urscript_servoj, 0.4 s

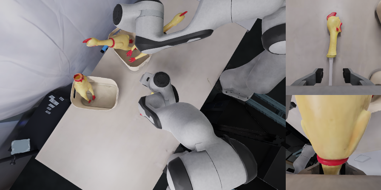R joints -3 18 24 -105 -23 81 13, 482 -212 302, -47 -47 -74, 82 -55 -17, 28. L joints -41 19 1 -142 -2 161 -89, 361 -1 92, 0 0 -100, 99 10 0, 41. Camera 363 153 1092, 4 -8 -100, -84 -54 1
servoj([-0.0565, 0.3204, 0.4231, -1.8254, -0.3994, 1.4223, 0.2202]) # right
rq_move(165) # right
servoj([-0.7087, 0.3235, 0.0098, -2.4828, -0.0309, 2.8045, -1.5571]) # left
rq_move(120) # left

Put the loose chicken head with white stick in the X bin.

rq_move(255) # right
servoj([-0.7348, 0.3319, 0.0239, -2.4898, -0.0119, 2.8222, -1.5883]) # left
rq_move(118) # left
